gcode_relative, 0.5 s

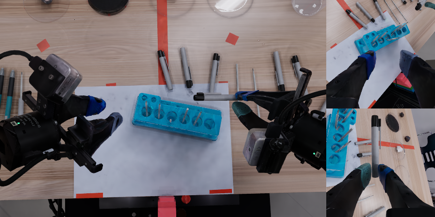R 239 -110 151, 53 68 -51, 78 -16 60, 9. L 222 78 185, 30 -70 -64, -62 -66 43, 29. Camera 157 8 698, 13 -1 -99, -3 -100 0

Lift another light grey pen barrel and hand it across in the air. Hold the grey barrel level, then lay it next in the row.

T1 G91 G1 X20.9 Y47.8 Z14.4 A-5.7 B-8.0 C19.6 S0.0
T2 G91 G1 X0.0 Y0.0 Z0.0 A0.0 B0.0 C0.0 S29.7
